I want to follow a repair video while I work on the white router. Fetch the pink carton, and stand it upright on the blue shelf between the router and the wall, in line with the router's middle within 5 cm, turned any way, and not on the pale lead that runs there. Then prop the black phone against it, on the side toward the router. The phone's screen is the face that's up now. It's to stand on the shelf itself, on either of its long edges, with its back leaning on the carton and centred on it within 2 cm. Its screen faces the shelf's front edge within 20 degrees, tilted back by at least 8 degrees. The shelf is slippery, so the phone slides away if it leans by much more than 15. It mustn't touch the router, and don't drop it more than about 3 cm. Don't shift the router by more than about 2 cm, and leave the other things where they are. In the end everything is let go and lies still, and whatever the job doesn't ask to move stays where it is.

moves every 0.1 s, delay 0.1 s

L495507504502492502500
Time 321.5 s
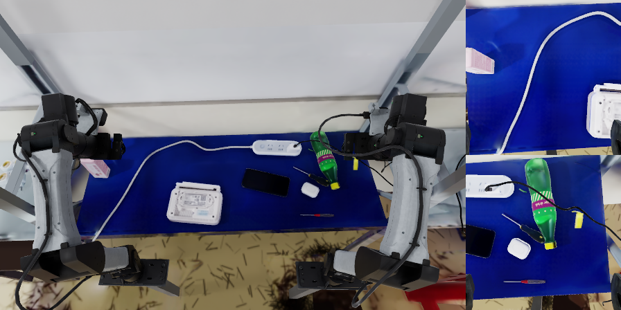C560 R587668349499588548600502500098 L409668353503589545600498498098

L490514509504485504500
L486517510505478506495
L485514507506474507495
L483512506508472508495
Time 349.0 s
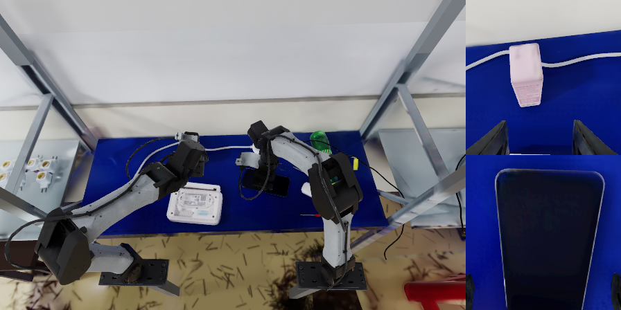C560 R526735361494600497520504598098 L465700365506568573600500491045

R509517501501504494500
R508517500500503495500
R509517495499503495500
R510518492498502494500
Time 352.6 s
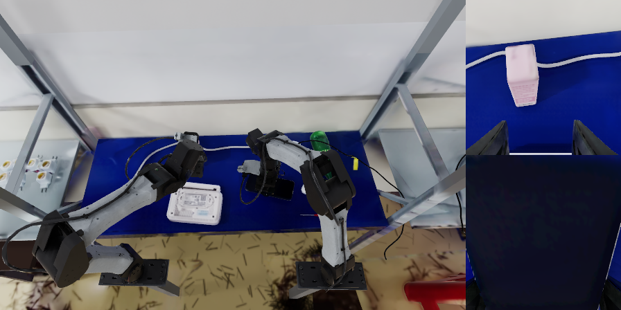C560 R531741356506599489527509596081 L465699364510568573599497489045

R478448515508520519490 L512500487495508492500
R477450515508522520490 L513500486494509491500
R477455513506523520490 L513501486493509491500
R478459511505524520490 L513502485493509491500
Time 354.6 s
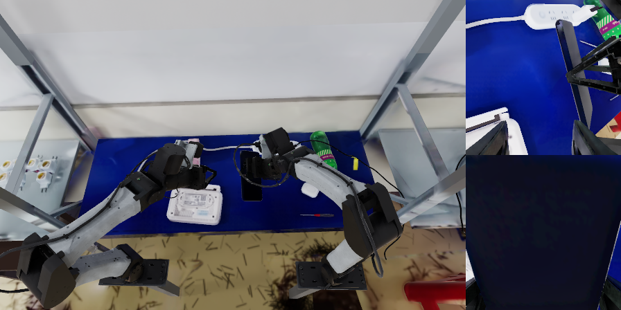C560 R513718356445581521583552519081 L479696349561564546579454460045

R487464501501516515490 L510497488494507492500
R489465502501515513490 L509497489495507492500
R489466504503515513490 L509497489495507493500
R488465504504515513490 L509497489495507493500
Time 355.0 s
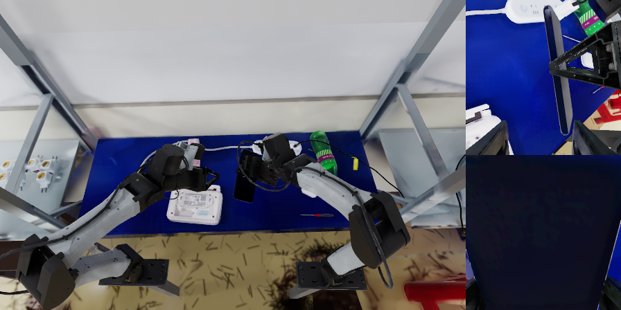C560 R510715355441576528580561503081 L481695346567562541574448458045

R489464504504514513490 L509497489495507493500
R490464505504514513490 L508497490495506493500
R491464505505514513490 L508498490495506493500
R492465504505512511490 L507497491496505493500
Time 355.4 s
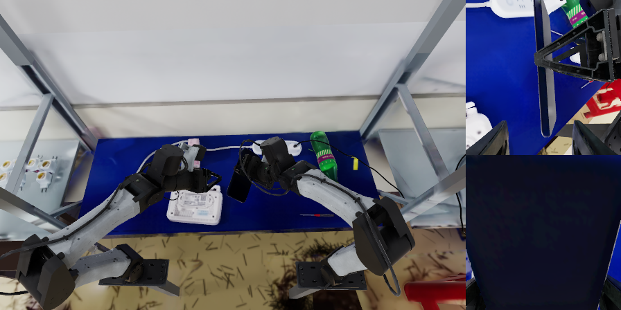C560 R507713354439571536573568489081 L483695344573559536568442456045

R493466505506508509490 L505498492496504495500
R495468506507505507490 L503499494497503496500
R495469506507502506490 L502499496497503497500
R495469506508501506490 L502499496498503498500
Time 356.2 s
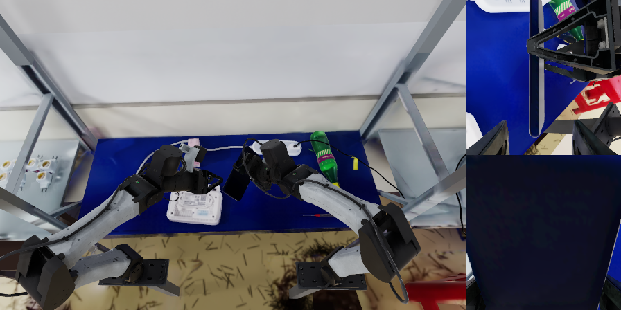C560 R506709354439567542568572483081 L485694342577556531564437455045

R496485506504500503490
R496487505504500502490
R497491503
R499495502
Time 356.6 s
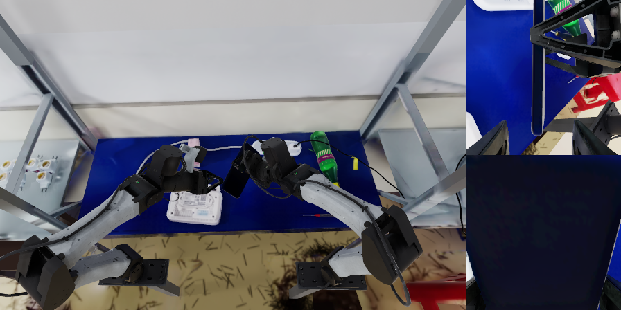C560 R505705355437564544566574486081 L485694342577556530563437455045

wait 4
L500499502
hold
hold
L501498501
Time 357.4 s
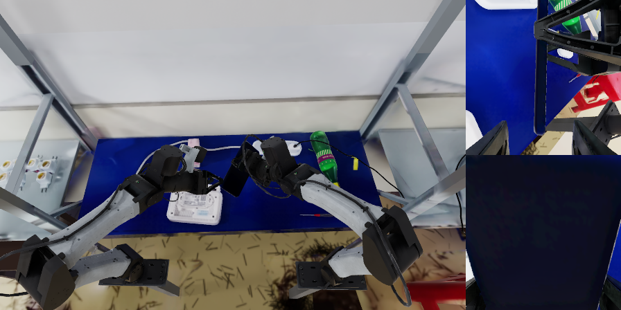C560 R505704355437564545566574487081 L485695342577556530564437455045

L501498501
L501498501
L501498501
L501497501
L501497501
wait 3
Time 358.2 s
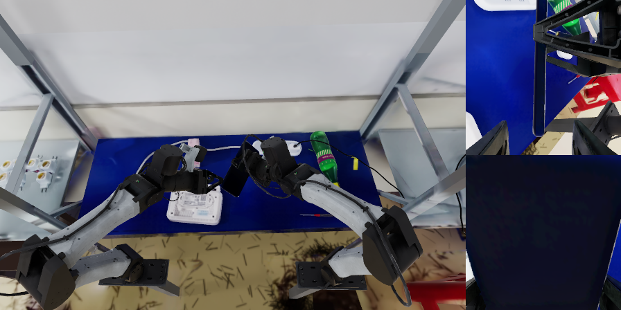C560 R505704355437564545566574487081 L485694342577556530564437455045

hold
L508507502501501500500
L515512504502502500500
L517517505502502500500
L511516500
L508516498
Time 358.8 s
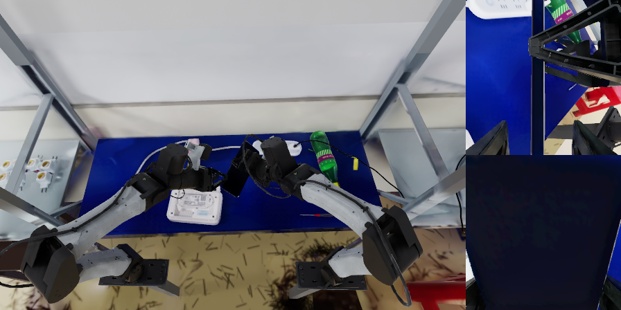C560 R505704355437564545566574487081 L489696345578554532562438453045

L508516498
L509518498
L507518498
L506516498
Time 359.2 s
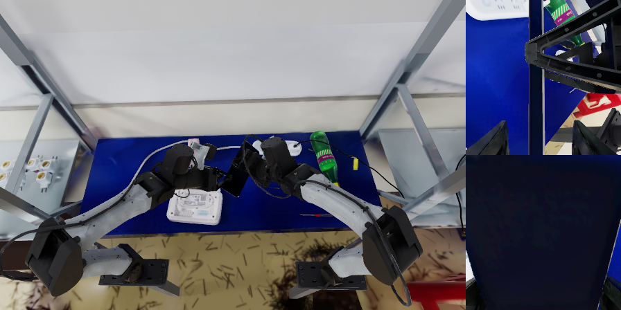C560 R505704355437564545566574487081 L492698346578554532562438452045

L506515497
L507515497
L506514497
L503512497
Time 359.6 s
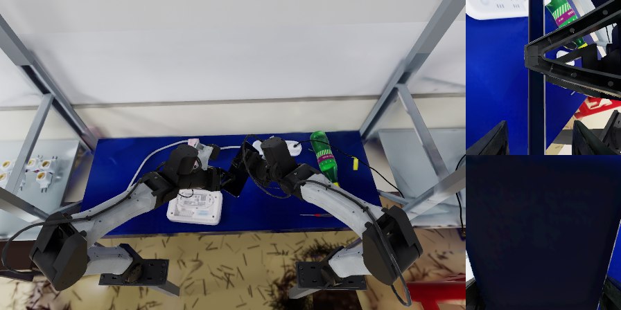C560 R505704355437564545566574487081 L494700347578554532563438453045

L501510496
L501508495
L501508495
L501508495
L500508495
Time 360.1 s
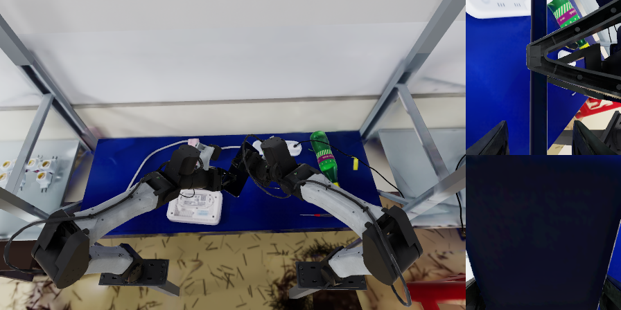C560 R505704355437564545566574487081 L495700347578555532563438453045

L499509495
L498510496
L499507497
L500503498
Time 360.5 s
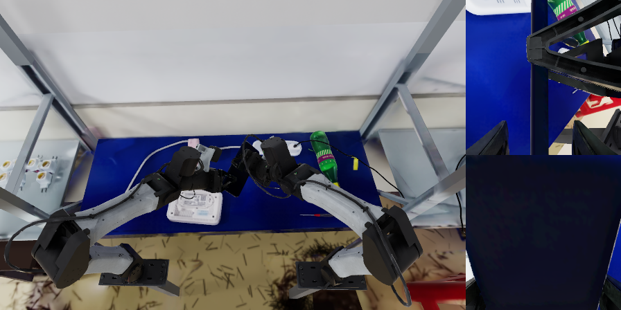C560 R505704355437564545566574487081 L495702347578555531563438453045

L500501499
hold
L499501500501500500460
L499500500501500500460
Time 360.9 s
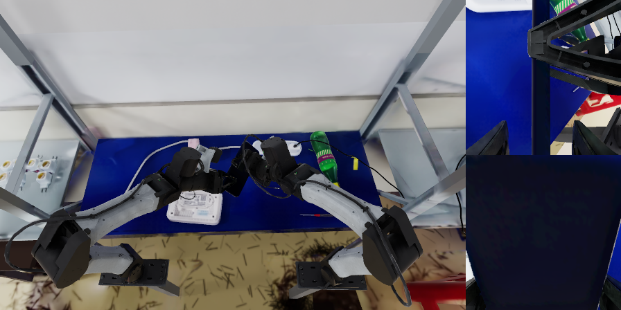C560 R505704355437564545566574487081 L495702346577555531563438453034

L500500500500500500478
L499501500500500500491
L499500501500500500491
L499501500500500501491
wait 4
R500500499499500500518
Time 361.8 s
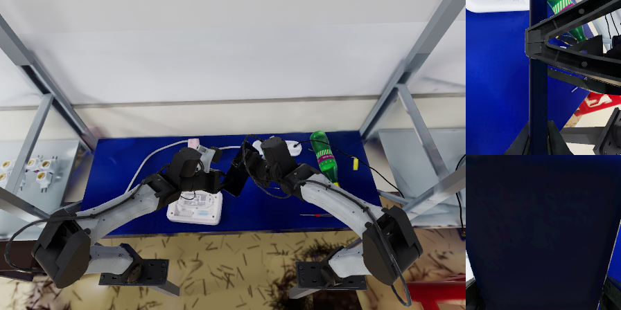C560 R505704355437564545566574487081 L495702346578555530562437453010

R500500499499500500518
R499500500499500500515
L503492502503501497492
R500503500 L504490502503501497492
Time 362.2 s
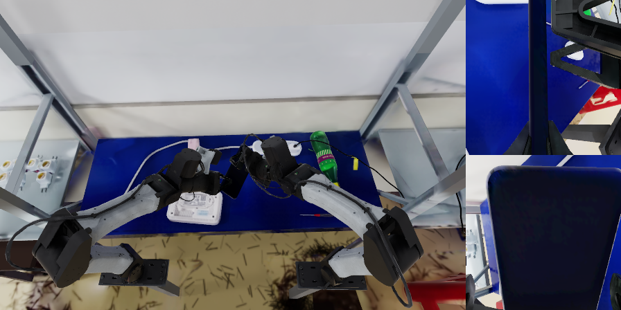C560 R505703355437563545565575488097 L494705346576558530565439455010

R501505499 L503491502502501497492
R500505499 L502492501502501497492
R500505499 L502492501502501497492
R501505499 L502494499
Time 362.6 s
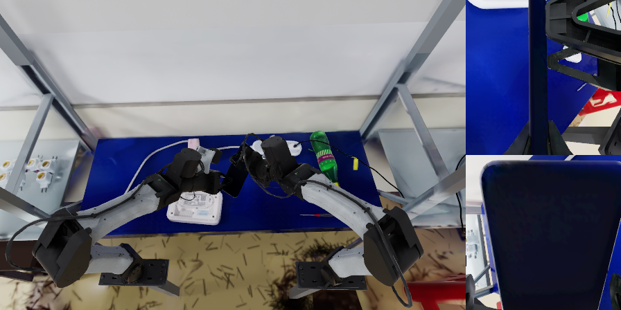C560 R504703356437563545565575488097 L494704346576556531564439454010

R501504500 L501496498
R500504500 L501496499
R500503500 L500497499
R500503500 L500497499
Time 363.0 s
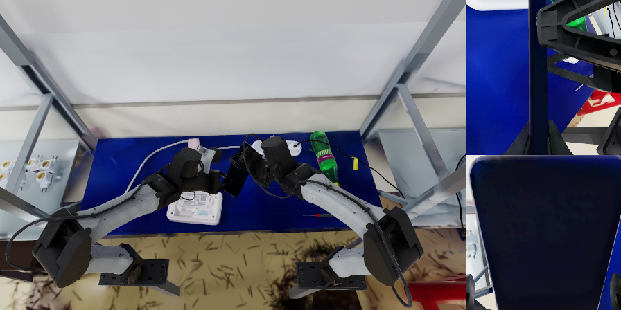C560 R505703355437563545566574487097 L495703346577556531563438453010

R500502500 L500497499
hold
hold
hold
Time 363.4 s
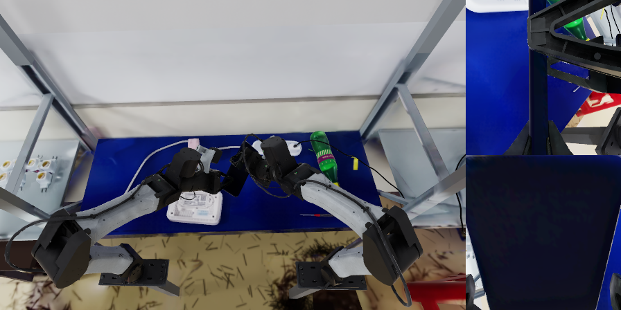C560 R505704355437564545566574487097 L495703346578555531562438452010

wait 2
R510491494
R520482487501499499500
R526470484
R533463488506498498500 L490501506501503504492
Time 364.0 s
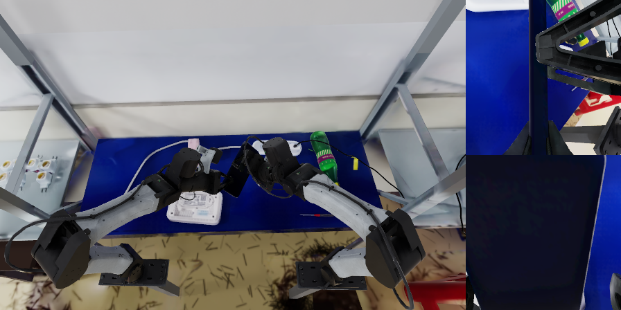C560 R508703352439567542568572484097 L495702346578555530562438452010

R536467493506498494500 L481501512502507506492
R536470497507496491500 L477497515505512507492
R537472499508495490500 L481486519509516505492
R538472501508494488500 L485483519510519504492
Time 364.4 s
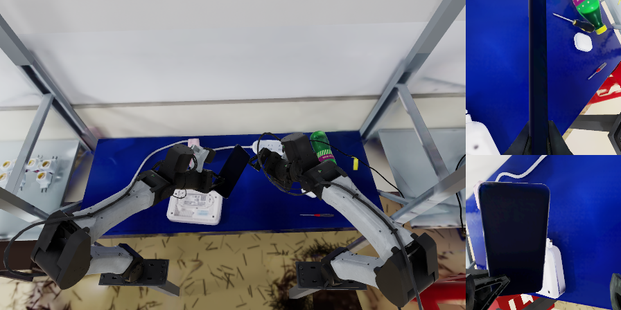C560 R521696349445572542573566482097 L487706348574562526565442451010

R539473501508494487500 L485487518509520505492
R539473501509493487500 L484490517509520505492
R539475501509493487500 L484490517509520505492
R540475501509493486500 L484490518509521504492
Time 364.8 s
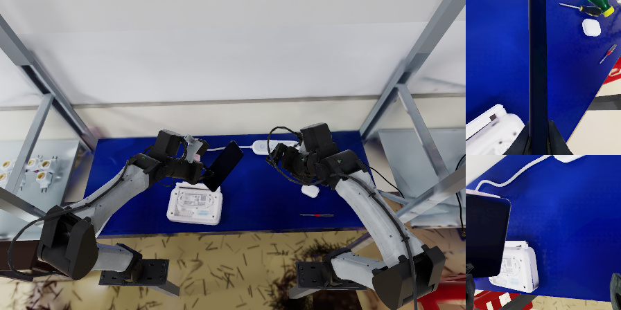C560 R535690349455579541582555484097 L479704352572568518562449441010

R540476501509493485500 L484490519509521504492
R541477501508493484500 L483491520510521504492
R542480502507493484500 L483491520510520503492
R543481503507494483500 L482492520510520503492
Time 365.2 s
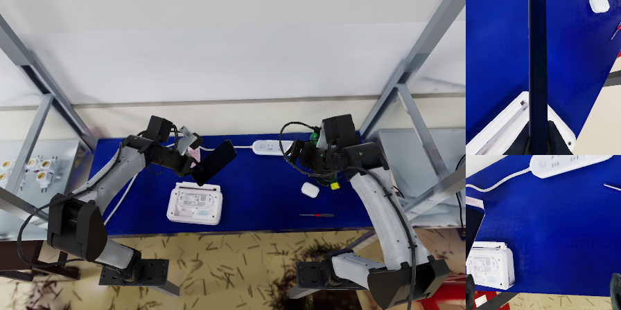C560 R546683348463583542588546488097 L472703357568573510557456431010

R544484503506494482500 L482493520509520503492
R544484502505494482500 L481494520508520504492
R544484502504493482500 L481496521508519504492
R544484502504493482500 L480499521508519504492
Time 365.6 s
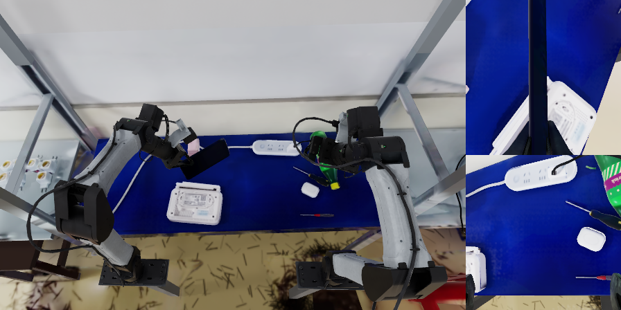C560 R561677349474586544594533492097 L464701361564577502548463420010

R544485501504493481500 L479502521507518504492
R544485500503494481500 L479507520506518505492
R544485500503494481500 L480512519506518504492
R545485500502494481500 L481515518505518504492
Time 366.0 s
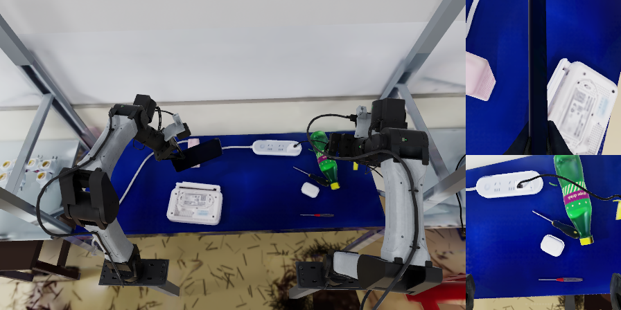C560 R577671349488588547599516495097 L456701368558582497534472410010

R531491499501494486500 L484525517504519504492
R516496499500495491500 L487533517503520503492
R506500499500496495500 L490535513502518502492
R504500499500498497500 L494533509500515500492
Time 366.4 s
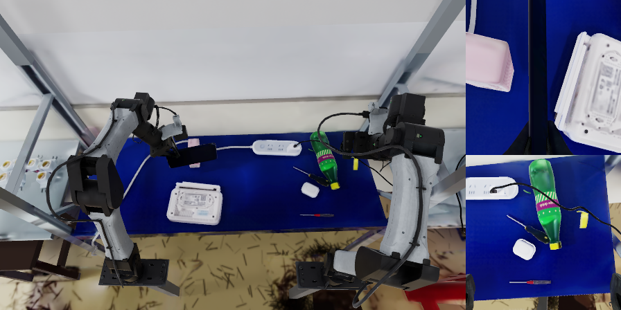C560 R585668350497588548600504499097 L451708373552585491519479404010

R503500499 L498527506500511499492
R503500499 L501523505499509498492
R502500499 L502521504498507498492
L503520502496505498492
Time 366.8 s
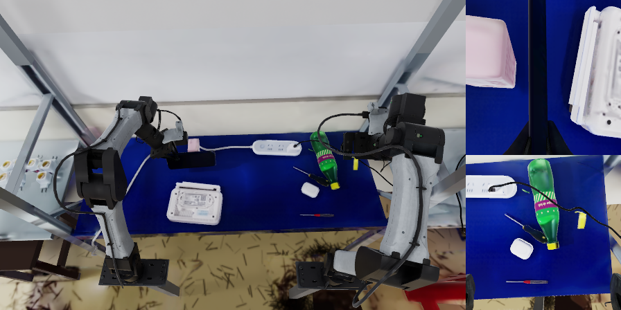C560 R586668349497588548600503501097 L449715374549586488509481402010

L503519502497504498492
L503517501497503498492
L503517500496503498492
L503519497494503498492
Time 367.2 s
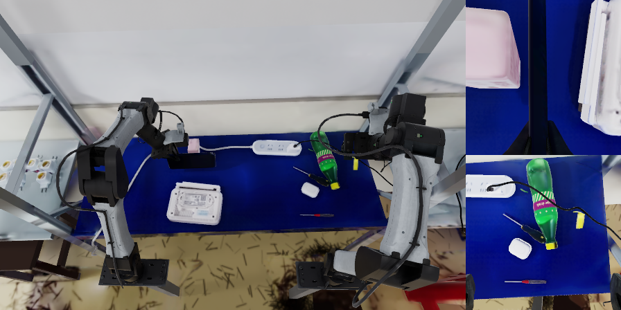C560 R586668349498588548600502501097 L449718376548587487505483402010

L503520497494503498492
L503516497494502498492
L504513497495501497492
L503511497495501497492
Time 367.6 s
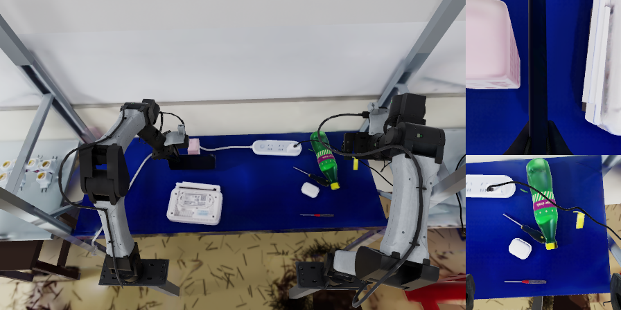C560 R586668349498588548600502501097 L449721376548587486503482402010

L504511496494501498492
L504510495494500498492
L503511496494500498492
L503508497495500498492
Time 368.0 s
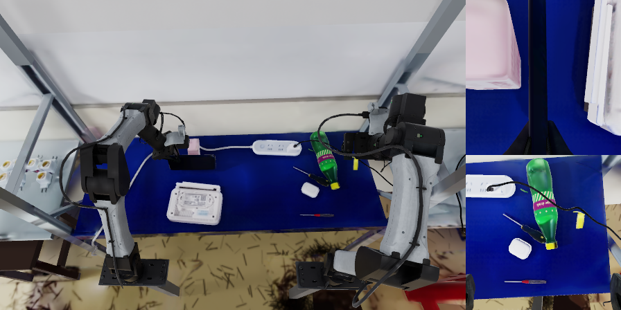C560 R586668349498588548600502501097 L449722376548587485502482402010

L503503498497500497492
L503499499
L503497499
L502497499
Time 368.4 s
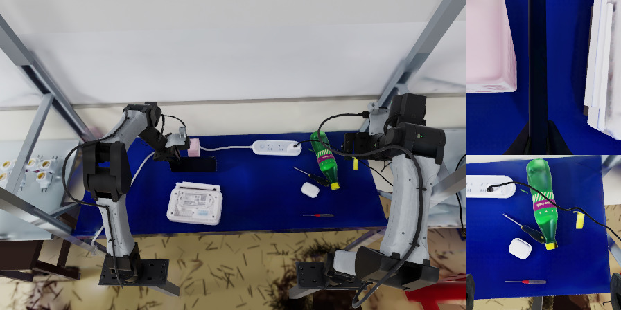C560 R586667349498588548600502501097 L450724376549585482502479402010

L501498500
hold
hold
hold
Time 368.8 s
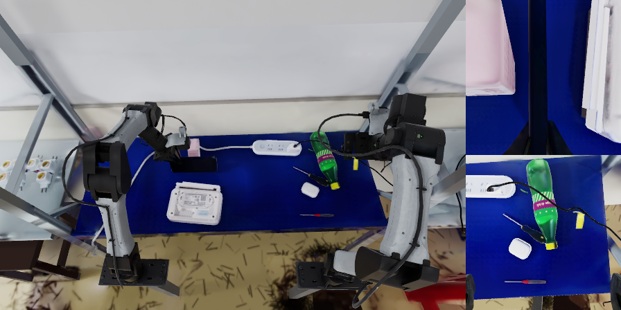C560 R586668349498588548600502501097 L450724375550585482501478402010

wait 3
L499503503
L498506506
L499507506
L498509506
L498510507
L498510508
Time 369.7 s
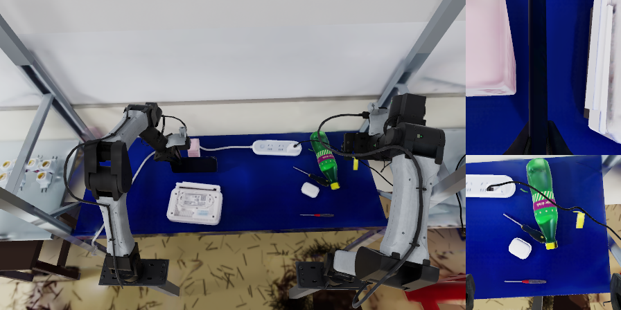C560 R586668349498588548600502501097 L450726376550584481501477403010

L497510508
L497511508
L497508507
L497506506
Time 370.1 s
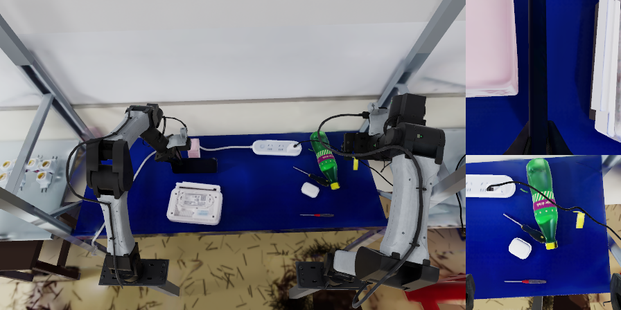C560 R586668349498588548600502501097 L450728377550584480501477403010

L497504504
L497504504
L497504504
L497504504
L498504503
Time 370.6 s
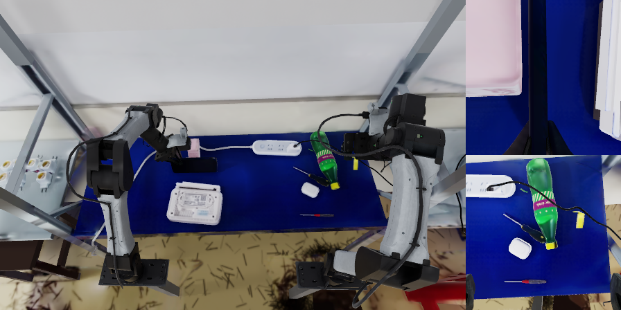C560 R586668349498588548600502501097 L450728377550584481501478403010

L499503501
L499503501
L499503501
L499503501
L499503501
L499503500
L499503500
L499503500
L499503500
L499503499
L499503499
L499503499
L499503499499501501528
L499503499499501501528
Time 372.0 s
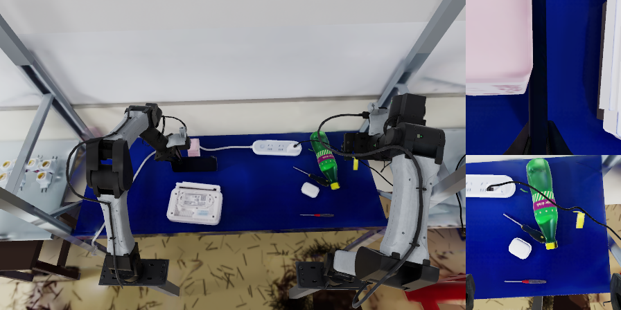C560 R586668349498588548600502501097 L450729378551584482501478402013

L499501499499501501519
L499494500
L499492500
L500493501
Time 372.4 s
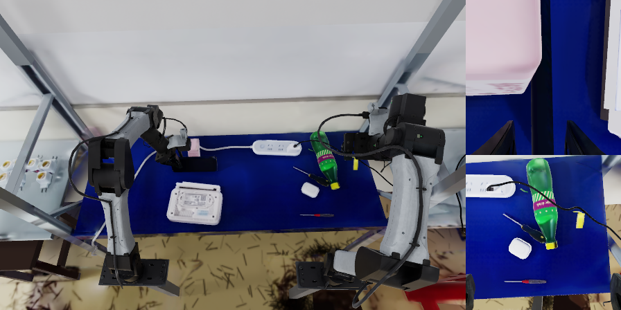C560 R586668349498588548600502501097 L450731378550584480501477403036

L500493501
L500493501
L500494500
L500494499
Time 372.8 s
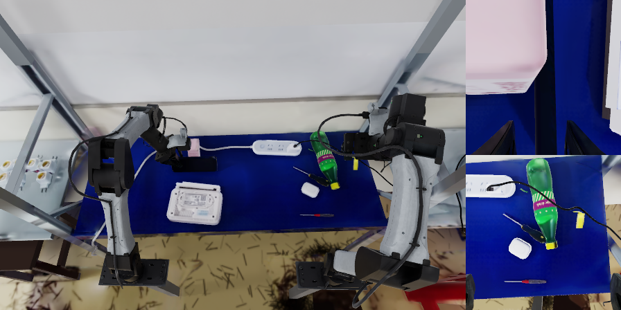C560 R586668349498588548600502501097 L450731378550585481501477403036

L500495499
L501495499
L501496500
L501497499
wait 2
